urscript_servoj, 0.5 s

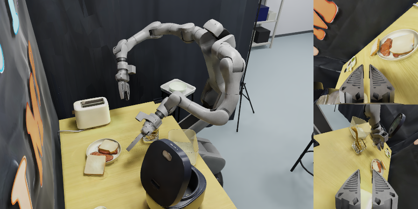R joints 7 -72 -92 -89 14 38 48, 523 -146 217, 15 70 -70, 67 45 59, 47. L joints 64 23 33 -121 -11 77 40, 602 234 127, 82 33 -47, -9 -73 -68, 22. Camera 813 1248 1123, -29 -77 -56, -94 35 0
servoj([0.1153, -1.2517, -1.6134, -1.5569, 0.2462, 0.6622, 0.8405]) # right
rq_move(154) # right
servoj([1.1148, 0.3962, 0.5761, -2.1141, -0.1900, 1.3378, 0.7044]) # left
rq_move(209) # left

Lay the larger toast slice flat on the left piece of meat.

servoj([0.0940, -1.2487, -1.5866, -1.5186, 0.2727, 0.7081, 0.8859]) # right
rq_move(151) # right
servoj([0.6898, 0.1596, 0.8384, -1.4367, -0.1392, 1.3159, 0.6734]) # left
rq_move(157) # left
